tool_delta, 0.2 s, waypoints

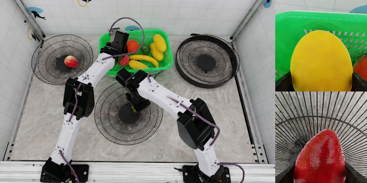R 5 800 294, 1 100 -1, 59 -1 -80, 47. L -112 784 639, -15 62 77, 98 0 19, 56. Camera 857, 0 91 42, 100 0 0

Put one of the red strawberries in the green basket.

R514502438503502493456 L499499502498499503513
